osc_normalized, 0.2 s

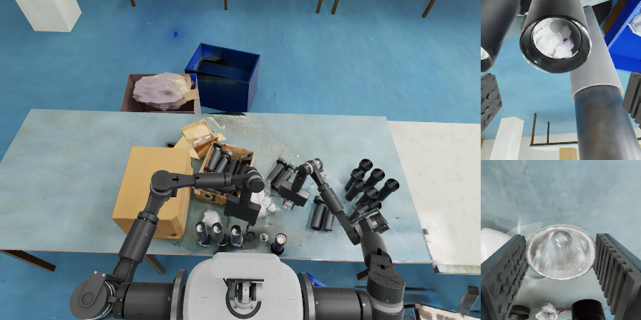R 517 -245 78, -15 9 -98, -50 -87 0, 42. L 335 17 223, -47 16 -87, -33 -94 0, 79. Camera -99 28 1436, 55 -1 -84, 2 -100 3

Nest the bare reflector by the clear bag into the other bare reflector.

[0.000, 0.000, 0.000, 0.000, 0.000, 0.000, 0.09, 0.123, 0.334, 0.279, 0.002, 0.017, -0.003, -0.99]
